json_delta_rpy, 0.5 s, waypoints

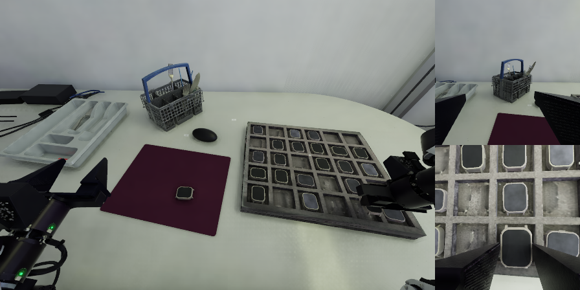R 218 -387 66, 21 -4 -98, -15 -99 1, 39. L 241 296 202, 100 1 -4, 1 -100 2, 88. Camera 32 8 481, 69 1 -73, 1 -100 -1

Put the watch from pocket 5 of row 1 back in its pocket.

{"right": {"position": {"x": -2.7, "y": 1.1, "z": -23.3}, "rotation": {"roll": 0.1, "pitch": 0.3, "yaw": 0.0}, "grip": 0.31}}
